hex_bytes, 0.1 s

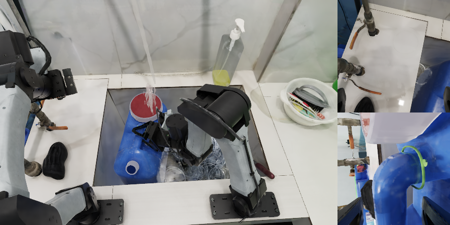R -108 698 369, -88 33 33, 33 94 -6, 58. L -328 469 395, -18 78 60, 95 -1 30, 98. Camera 721, 0 83 55, 100 0 0

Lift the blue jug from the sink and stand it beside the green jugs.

800800800800800800662800800800800800800002
